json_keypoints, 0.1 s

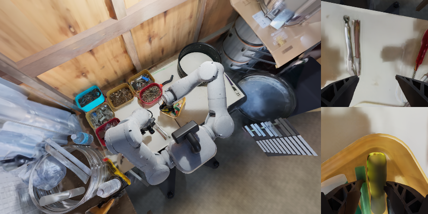R 318 -109 38, 0 4 -100, 100 -2 0, 38. L 235 121 134, -13 -2 -99, -18 98 0, 56. Camera 27 151 1258, 26 -16 -95, -53 -85 0
{"right": {"points": [318.6, -113.8, 157.5, 289.2, -108.7, 37.7, 347.2, -109.7, 37.4]}, "left": {"points": [250.8, 124.3, 253.3, 227.9, 158.7, 134.5, 241.7, 84.2, 134.4]}}

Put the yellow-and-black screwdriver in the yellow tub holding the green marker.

{"right": {"points": [318.9, -113.9, 157.5, 286.1, -108.7, 37.7, 350.4, -109.7, 37.4]}, "left": {"points": [251.0, 124.4, 253.3, 228.0, 158.8, 134.4, 241.9, 84.2, 134.4]}}
